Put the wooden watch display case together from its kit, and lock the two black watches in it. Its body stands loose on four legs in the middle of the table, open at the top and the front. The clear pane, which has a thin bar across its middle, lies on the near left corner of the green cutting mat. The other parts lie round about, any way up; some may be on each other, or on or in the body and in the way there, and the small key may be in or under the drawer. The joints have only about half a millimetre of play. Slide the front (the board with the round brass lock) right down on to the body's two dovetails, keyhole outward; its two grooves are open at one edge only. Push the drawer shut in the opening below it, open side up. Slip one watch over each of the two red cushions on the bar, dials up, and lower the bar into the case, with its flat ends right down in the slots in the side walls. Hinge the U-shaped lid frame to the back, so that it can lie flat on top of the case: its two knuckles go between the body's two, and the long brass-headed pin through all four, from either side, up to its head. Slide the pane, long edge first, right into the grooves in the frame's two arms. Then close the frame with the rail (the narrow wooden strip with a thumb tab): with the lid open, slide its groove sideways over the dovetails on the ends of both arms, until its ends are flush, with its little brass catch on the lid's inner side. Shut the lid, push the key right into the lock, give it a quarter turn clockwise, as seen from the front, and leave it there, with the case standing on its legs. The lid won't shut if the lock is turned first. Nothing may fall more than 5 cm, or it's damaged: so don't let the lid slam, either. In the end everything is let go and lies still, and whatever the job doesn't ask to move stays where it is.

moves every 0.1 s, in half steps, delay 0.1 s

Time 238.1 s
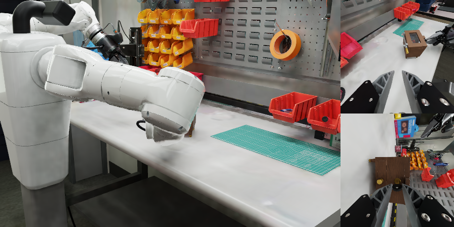C516 R502589569506514599502401514023e500543426 L457564629564574482473500404018e342519602

R504500500
R504500500
R502496502
R500494502
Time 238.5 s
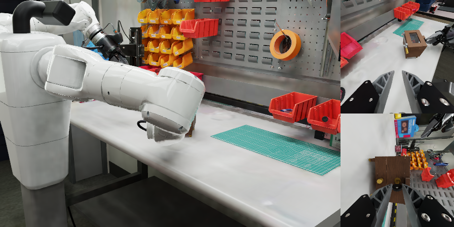C516 R503589570506514599501401514023e501543426 L457564629564574482473500404018e342519602

R500496502502502498490
R498500504504504498490
R496502504510508497490
R494504504514512499490
